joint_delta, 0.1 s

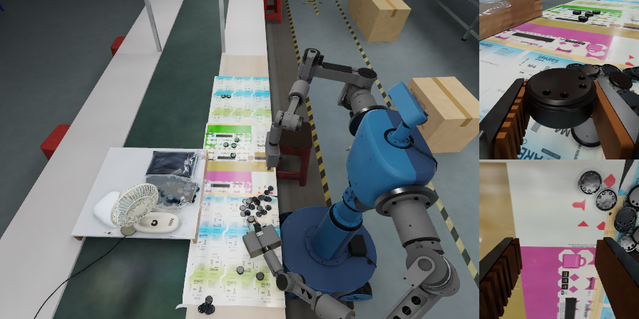R joints 4 79 -81 -89 -91 69, 384 -158 151, 4 0 -100, -3 100 0, 36. L joints 42 55 -71 -12 -29 -43, 463 88 63, 39 -90 -20, -92 -40 3, 28. Camera 498 597 1124, 2 -63 -78, -100 -3 0

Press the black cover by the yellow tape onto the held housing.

R511473472508500502501 L479451535533453447489
